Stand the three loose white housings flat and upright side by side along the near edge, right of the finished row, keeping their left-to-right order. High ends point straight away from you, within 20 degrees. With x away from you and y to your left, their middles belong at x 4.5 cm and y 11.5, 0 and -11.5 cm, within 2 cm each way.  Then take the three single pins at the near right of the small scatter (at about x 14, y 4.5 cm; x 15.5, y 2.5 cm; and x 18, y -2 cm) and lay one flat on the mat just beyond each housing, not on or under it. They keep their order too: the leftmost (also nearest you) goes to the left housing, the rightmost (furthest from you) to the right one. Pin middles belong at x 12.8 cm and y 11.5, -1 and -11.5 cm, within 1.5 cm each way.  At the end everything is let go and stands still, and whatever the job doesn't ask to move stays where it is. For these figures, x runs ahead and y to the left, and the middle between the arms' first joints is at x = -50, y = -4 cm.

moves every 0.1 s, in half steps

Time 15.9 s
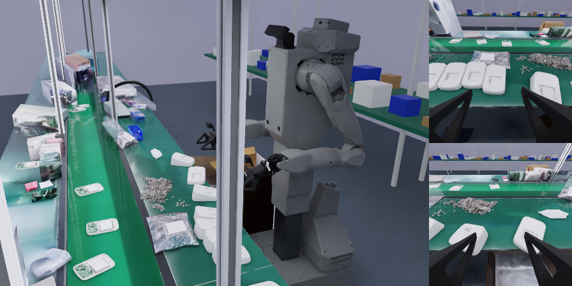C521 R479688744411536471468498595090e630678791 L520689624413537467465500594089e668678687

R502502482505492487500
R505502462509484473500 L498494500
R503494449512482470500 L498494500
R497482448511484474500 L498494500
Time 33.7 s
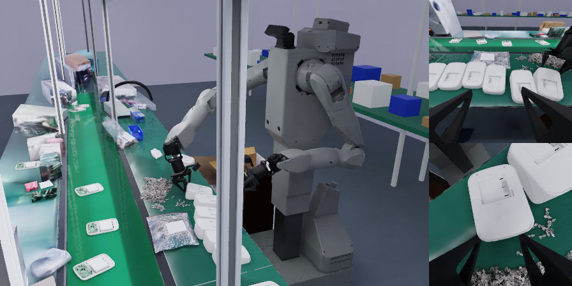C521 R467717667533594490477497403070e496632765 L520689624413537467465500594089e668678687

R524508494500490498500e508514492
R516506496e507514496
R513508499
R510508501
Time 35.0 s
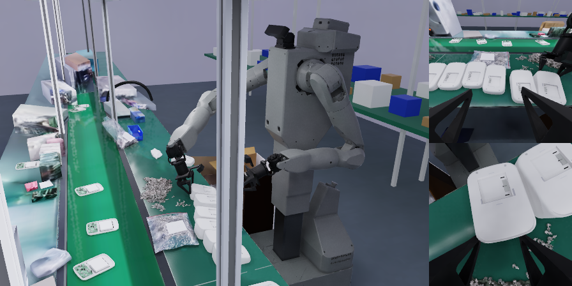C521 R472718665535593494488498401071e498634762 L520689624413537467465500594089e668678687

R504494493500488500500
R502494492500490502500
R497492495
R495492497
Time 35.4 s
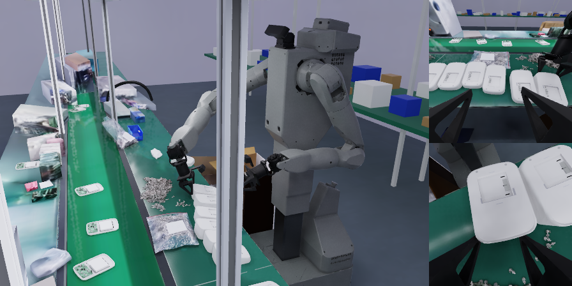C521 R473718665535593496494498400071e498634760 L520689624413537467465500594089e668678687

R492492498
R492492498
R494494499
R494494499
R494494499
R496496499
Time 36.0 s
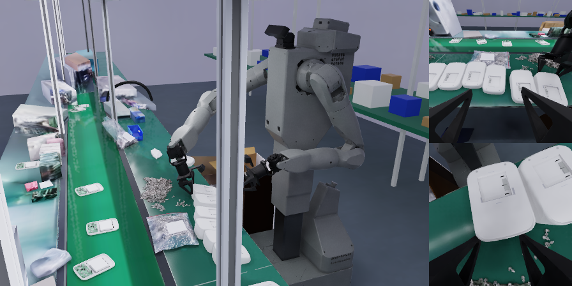C521 R473718665535594496494498400070e498634760 L520689624413537467465500594089e668678687

hold
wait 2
R480482505
R460466513
R462460511
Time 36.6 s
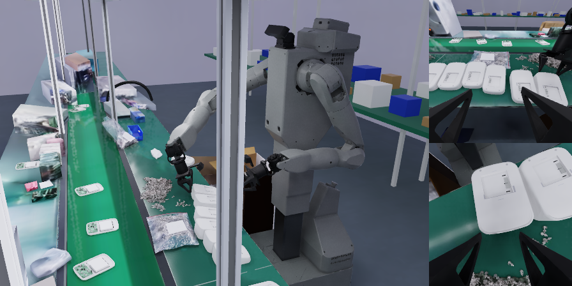C521 R470714665535594497495498400070e497632760 L520689624413537467465500594089e668678687

R476462504
R491478512
R496490517500504498500
R493490537501508496500
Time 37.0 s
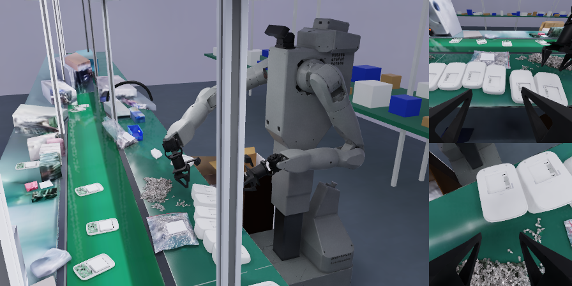C521 R468709666535594496494497400070e495630763 L520689624413537467465500594089e668678687

R486486554501512496500
R480482571499516498500
R477484581499518498500
R477486585499518496500
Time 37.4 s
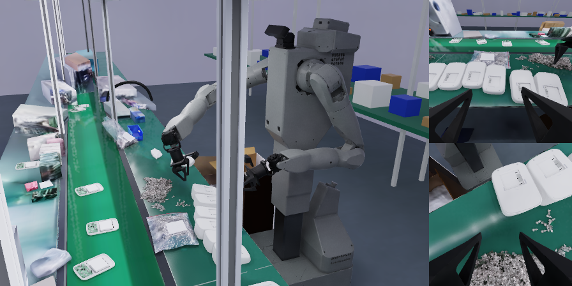C521 R465705679536593492485497401070e494628776 L520689624413537467465500594089e668678687

R485492558499512496500
R488494555499512496506
R488494565499514496506
R490490572499516496500
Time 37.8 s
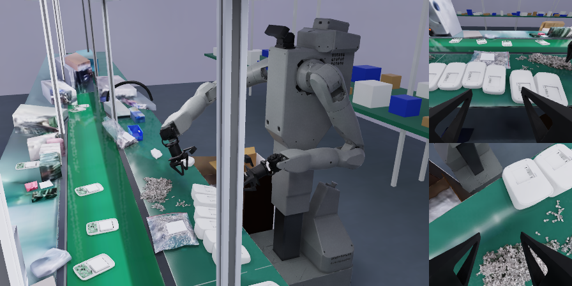C521 R463703689537592488478497403075e494627787 L520689624413537467465500594089e668678687

R490496557500512498500
R482498564500514498500
R485494566499516496500
R488492573497516495500
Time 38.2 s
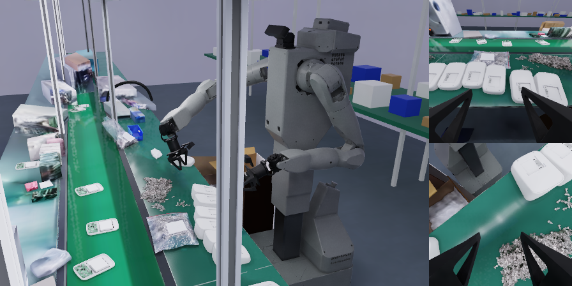C521 R460701701537592485469497405075e495625798 L520689624413537467465500594089e668678687

R491496553499512498500
R486500563500512498500
R485498566499514496500
R485496575497516495500
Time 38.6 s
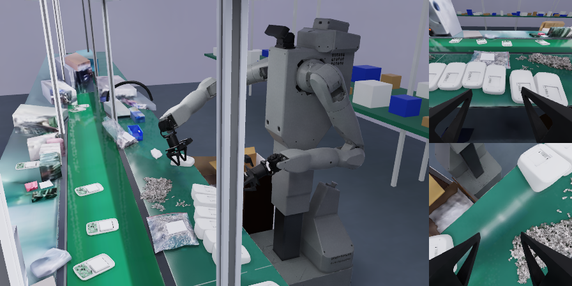C521 R457700712537591481462496408075e498623808 L520689624413537467465500594089e668678687

R490500555499512498500
R488502563500514498506
R488500565499516496506
R486498573499516496500
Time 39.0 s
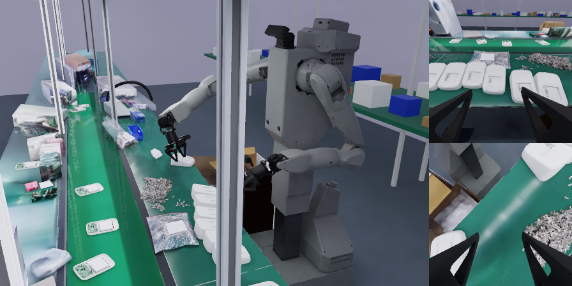C521 R454699724537590477454497412081e501622817 L520689624413537467465500594089e668678687

R490502555499512498500
R487502561499512498500
R487502567499514496500
R485502577499516496500
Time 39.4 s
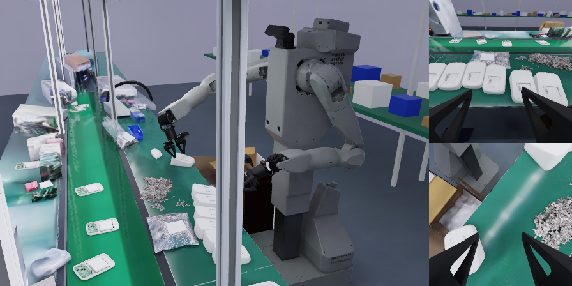C521 R452699735536589474446497416081e504620825 L520689624413537467465500594089e668678687

R489504559499512498500
R487506561499514498500e525504533
R486508564499514496500e527506534
R489512578499516496500
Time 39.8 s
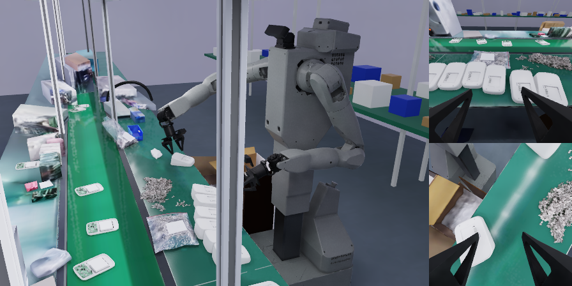C521 R448699746534589469439496421081e508620831 L520689624413537467465500594089e668678687

R498514557501510496500
R492514564501512496500
R487514567499514496500
R486514571499516496500
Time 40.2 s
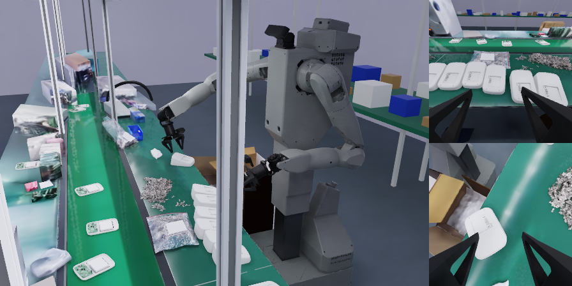C521 R447701758534588466433498426081e511619836 L520689624413537467465500594089e668678687

R493514554499512498500
R492514549499510498500
R492514541499508498500
R493516535499508498500
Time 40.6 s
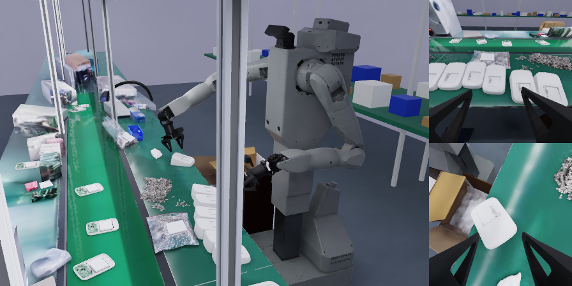C521 R445704767533587464428499430081e513618839 L520689624413537467465500594089e668678687

R495514530499508498500
R496512526500506498500
R497508522500506500500
R498508518
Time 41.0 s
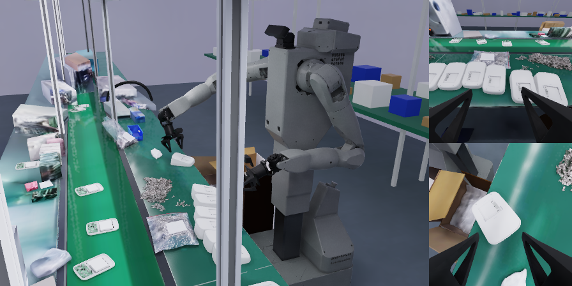C521 R444705771532587463426499433081e514618840 L520689624413537467465500594089e668678687

R499508520498504500500
R499508518
R498508518500506498500
R499506514
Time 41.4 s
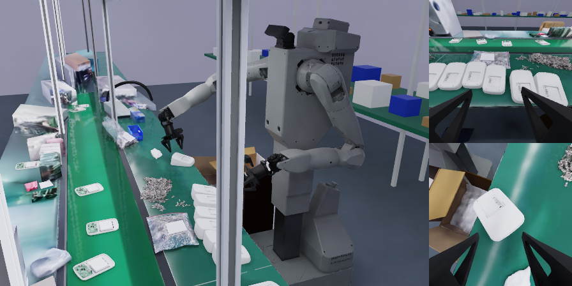C521 R443707774532587462425499434081e515619841 L520689624413537467465500594089e668678687

R500502508
R501502504
R501502504e506510501
hold
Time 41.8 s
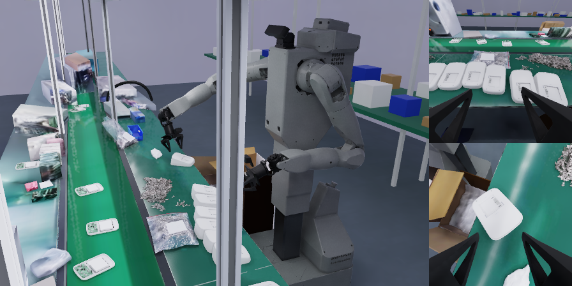C521 R442706773531586460424497435081e515619841 L520689624413537467465500594089e668678687

R505506505
R505506503
hold
R496496499
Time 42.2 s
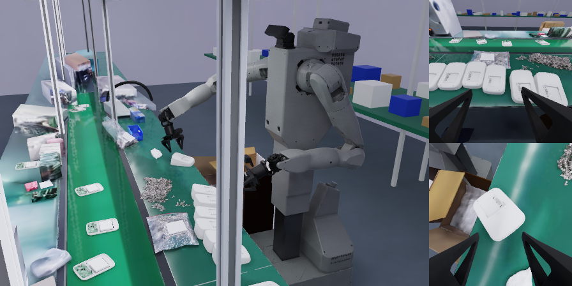C521 R443707774532586461424499435081e516620841 L520689624413537467465500594089e668678687

hold
hold
hold
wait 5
R494516509
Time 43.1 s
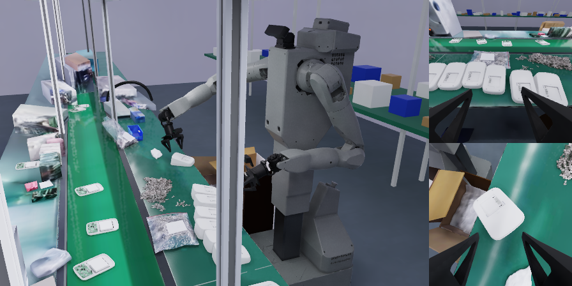C521 R443707775531587461424499436081e516620840 L520689624413537467465500594089e668678687

R485534517
R490554516500502500500
R498564500
R508550485
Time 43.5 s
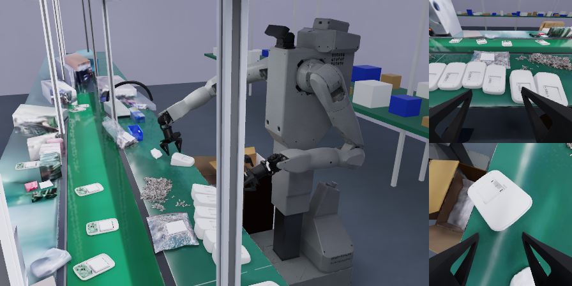C521 R440716779530587461422499437081e515623838 L520689624413537467465500594089e668678687

R513532481
R512512478
R512506476
R508494459500496502500
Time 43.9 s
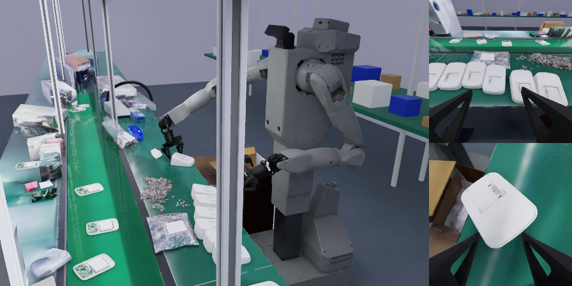C521 R443719775531587461423499436081e514625836 L520689624413537467465500594089e668678687

R505484448500490502500
R503484431500484502500
R502488418499482504500
R507494407499482504500
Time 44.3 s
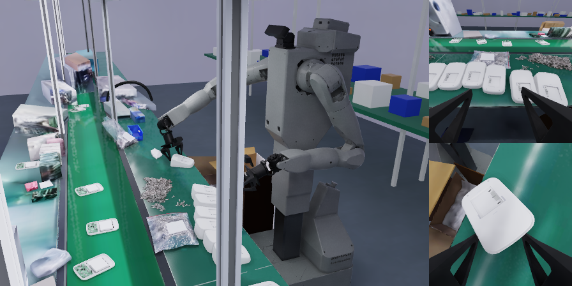C521 R443717764533588466429499430081e512626832 L520689624413537467465500594089e668678687

R513496408500480502500e483524454
R509496438500488500500e489520468
R510498435498490501500
R515504432500486502500
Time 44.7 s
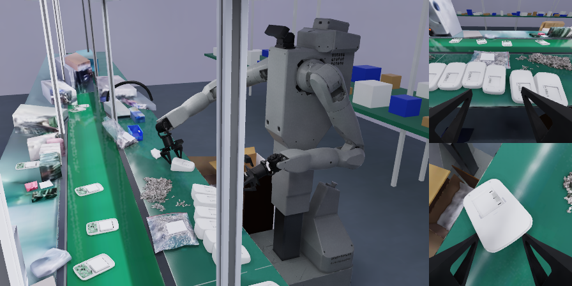C521 R444716752535589470436499423081e509629825 L520689624413537467465500594089e668678687

R512502445500488500500
R513500431498488500500
R515500417498486501500
R509498438498488501500
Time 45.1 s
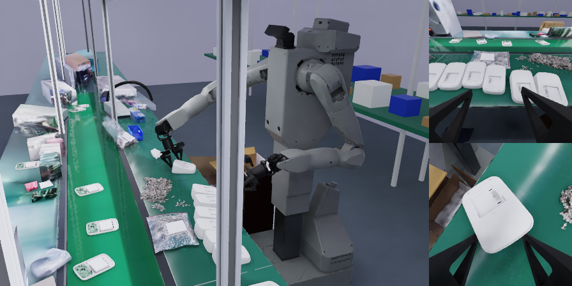C521 R446717742537589474442500418082e507631819 L520689624413537467465500594089e668678687

R513496433498488501500
R514498429500486502500
R510496445500490502500
R515496432498488501500
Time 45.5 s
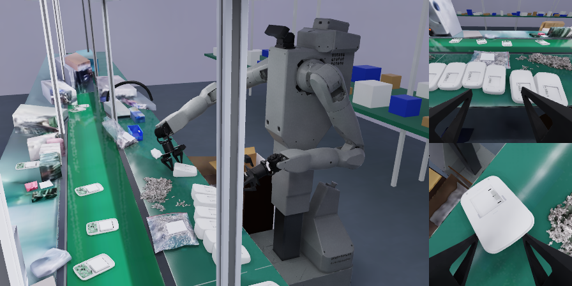C521 R448717732538590477448500414082e504633812 L520689624413537467465500594089e668678687

R519498426500488502500
R512498443500490502500e494514466
R517496434498488501500e495516462
R524500430498486501500
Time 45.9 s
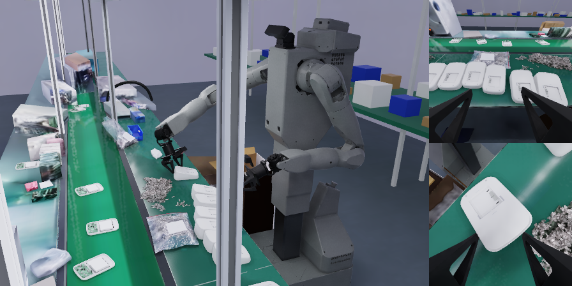C521 R450716721537590480454499411082e503634806 L520689624413537467465500594089e668678687

R521502448500490502500
R525500442500490502500
R525498434500486502500
R517498449500490502500
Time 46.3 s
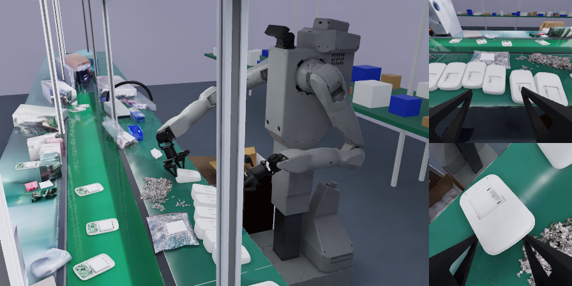C521 R454717712538591484461500408082e502636799 L520689624413537467465500594089e668678687

R526496438498488501500
R526496445498488501500
R523496450500488502500
R518498463498492500500
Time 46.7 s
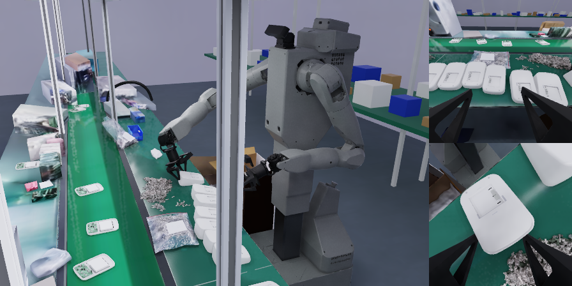C521 R458717704538591486467500406082e501637794 L520689624413537467465500594089e668678687

R517496465498494500500
R513496472500494502500
R513498474500494502500
R515498473498494500500
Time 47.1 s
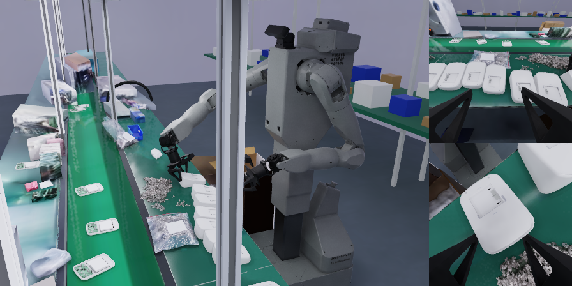C521 R460717700538592488470500405082e500637791 L520689624413537467465500594089e668678687

R515498473
R510498476498494501500
R510498478
R512498478
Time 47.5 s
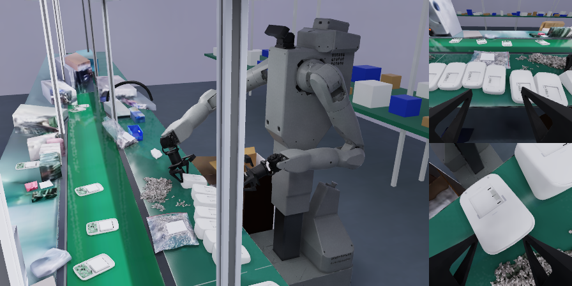C521 R462717697538592489472500404082e500638789 L520689624413537467465500594089e668678687

R511498482498496500500e492488490
R508498485e491488494
R503494488
R504496491
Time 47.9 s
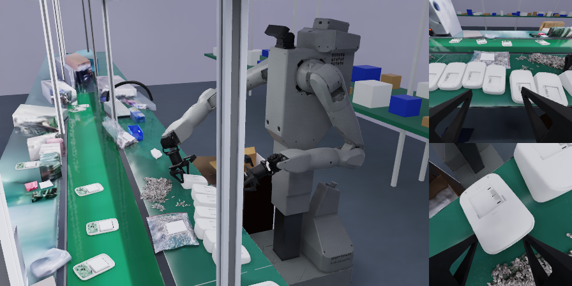C521 R462717696537592490473500404082e499636788 L520689624413537467465500594089e668678687

R504496493
R501498494
R501498494
R501500496
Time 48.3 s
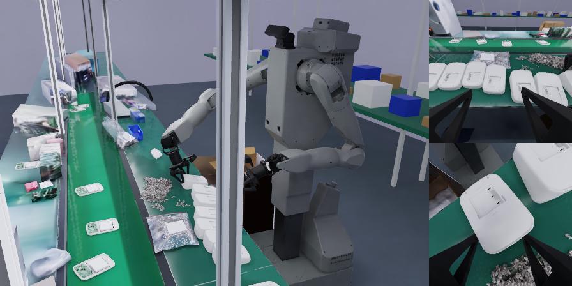C521 R463717695538592489473499404082e499636788 L520689624413537467465500594089e668678687

hold
hold
hold
R480482505
R460464511
